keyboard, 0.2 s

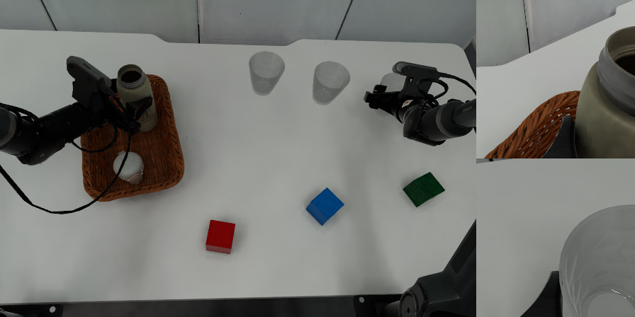R 416 639 524, 15 56 82, 98 0 -18, 79. L -173 586 452, 58 34 74, 79 0 -61, 66. Camera 701, 6 88 47, 100 -7 0

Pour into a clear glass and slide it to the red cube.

R> a4 r1 s2 x41 L> r6 x41
